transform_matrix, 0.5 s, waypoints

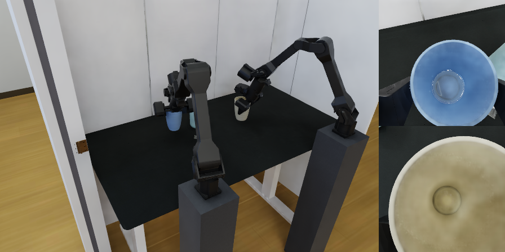R 410 -145 84, 33 15 -93, 41 -91 -1, 69. L 489 199 125, 62 -16 -77, -26 -97 -1, 72. Camera -555 718 799, 73 -42 -54, -50 -87 0
right matrix: 0.853 0.407 0.326 0.410 0.377 -0.914 0.153 -0.145 0.360 -0.007 -0.933 0.084; gripper: 0.069
left matrix: 0.744 -0.256 0.617 0.489 -0.203 -0.967 -0.157 0.199 0.637 -0.009 -0.771 0.125; gripper: 0.072

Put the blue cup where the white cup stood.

right matrix: 0.855 0.404 0.325 0.410 0.376 -0.915 0.150 -0.147 0.358 -0.006 -0.934 0.083; gripper: 0.063
left matrix: 0.702 -0.408 0.584 0.364 -0.319 -0.913 -0.255 0.169 0.637 -0.007 -0.771 0.119; gripper: 0.065
